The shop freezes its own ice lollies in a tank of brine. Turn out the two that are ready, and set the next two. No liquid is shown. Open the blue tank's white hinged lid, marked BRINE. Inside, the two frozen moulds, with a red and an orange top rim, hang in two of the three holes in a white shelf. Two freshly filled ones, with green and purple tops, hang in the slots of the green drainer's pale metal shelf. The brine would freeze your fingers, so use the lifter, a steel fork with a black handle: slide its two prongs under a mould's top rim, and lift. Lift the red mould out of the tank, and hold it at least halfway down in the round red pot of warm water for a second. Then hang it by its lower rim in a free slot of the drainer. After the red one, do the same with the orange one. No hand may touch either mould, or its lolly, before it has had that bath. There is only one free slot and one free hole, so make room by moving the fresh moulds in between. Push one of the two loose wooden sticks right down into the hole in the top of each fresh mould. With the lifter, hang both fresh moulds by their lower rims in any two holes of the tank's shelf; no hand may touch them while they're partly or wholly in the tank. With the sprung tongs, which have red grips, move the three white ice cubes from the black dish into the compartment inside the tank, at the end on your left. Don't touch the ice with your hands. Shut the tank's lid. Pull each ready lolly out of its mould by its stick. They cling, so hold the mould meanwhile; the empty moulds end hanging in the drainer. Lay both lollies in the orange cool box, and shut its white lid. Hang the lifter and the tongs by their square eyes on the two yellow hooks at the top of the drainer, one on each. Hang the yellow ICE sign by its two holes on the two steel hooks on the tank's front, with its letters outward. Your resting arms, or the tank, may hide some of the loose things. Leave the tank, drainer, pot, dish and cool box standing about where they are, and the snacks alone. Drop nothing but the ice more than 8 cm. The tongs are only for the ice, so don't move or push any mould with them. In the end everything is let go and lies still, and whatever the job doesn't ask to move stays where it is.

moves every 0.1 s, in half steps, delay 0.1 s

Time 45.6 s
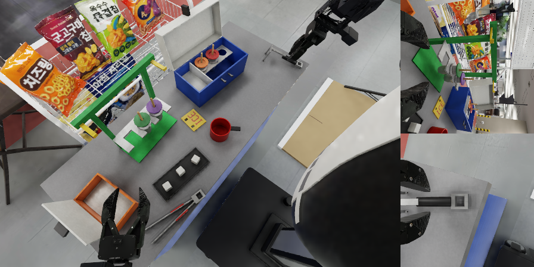C565 R597667420470595511466500406037e645537369 L451640277494517598600500506061e491575164

R493518498
R493514501
R496514501
R494512500
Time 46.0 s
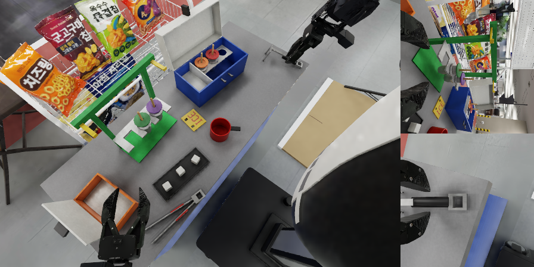C565 R596670420470595511466500406037e646541369 L451640277494517598600500506061e491575164

R494512500
R493508501
R496502501500500500463
R496498501500500500463
